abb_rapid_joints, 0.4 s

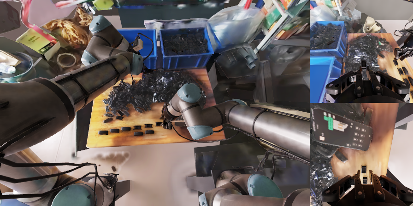R joints 107 -86 136 -145 -75 -73, 327 -4 47, 0 26 -97, -100 0 0, 34. L joints 69 -71 102 -134 -120 -114, 580 81 168, -1 -53 -85, -100 2 0, 19. Camera 72 62 768, 46 -4 -89, -5 -100 2
T_ROB_R: MoveAbsJ [106.6,-85.7,136.3,-145.2,-75.5,-72.8], vmax, fine, tool0;
T_ROB_R: g_MoveTo 34.4;
T_ROB_L: MoveAbsJ [68.7,-70.5,101.8,-133.6,-119.9,-113.6], vmax, fine, tool0;
T_ROB_L: g_MoveTo 18.6;

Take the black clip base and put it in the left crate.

T_ROB_R: MoveAbsJ [106.8,-85.2,136.4,-145.5,-75.8,-72.6], vmax, fine, tool0;
T_ROB_R: g_MoveTo 33.8;
T_ROB_L: MoveAbsJ [74.2,-50.2,66.8,-115.6,-121.0,-107.3], vmax, fine, tool0;
T_ROB_L: g_MoveTo 0.2;
